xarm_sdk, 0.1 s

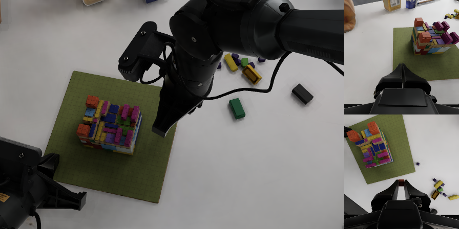R 288 -79 65, 5 11 -99, 71 -70 -4, 14. L 271 132 13, 62 -40 -68, -54 -84 0, 0. Camera 8 -3 688, 39 -9 -92, -27 -96 -2
right.set_servo_cartesian([287.5, -79.0, 64.6, -177.8, -6.5, 45.3])
right.set_gripper_position(122)
left.set_servo_cartesian([271.1, 132.4, 13.3, -180.0, -47.3, -32.5])
left.set_gripper_position(0)

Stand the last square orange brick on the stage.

right.set_servo_cartesian([292.5, -56.6, 77.4, -177.9, -5.9, 33.4])
right.set_gripper_position(0)
left.set_servo_cartesian([268.1, 135.0, 8.8, -180.2, -45.5, -32.2])
